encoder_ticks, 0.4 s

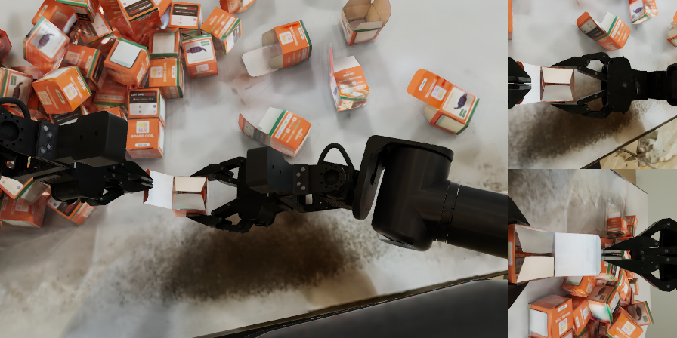R joints -25 -35 72 -96 -31 6 17, 353 87 58, 20 90 -39, 97 -22 -2, 47. L joints -33 60 -53 -113 12 23 -67, 370 154 136, -13 -57 -81, -97 23 -1, 0. Camera 164 41 828, 27 -6 -96, -20 -98 0
1762,1653,2863,957,1700,2111,2241,47,1678,2731,1449,766,2188,2310,1283,0

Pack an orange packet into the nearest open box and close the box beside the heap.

1762,1653,2863,957,1700,2111,2241,4,1679,2729,1447,769,2185,2309,1285,0
